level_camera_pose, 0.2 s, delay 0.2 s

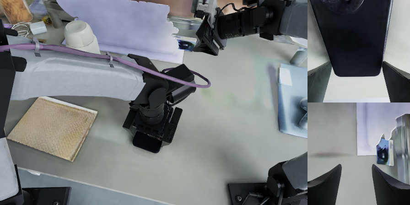R 134 384 488, -73 53 42, 22 -39 89, 50. L -4 532 251, 5 98 18, 93 2 -36, 83. Camera 556, 1 82 57, 100 -2 0
R534596372427553542522461589050 L499633313505598518593502464083

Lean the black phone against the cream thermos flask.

R532596371425552540521461590050 L493617310510597522594499465066
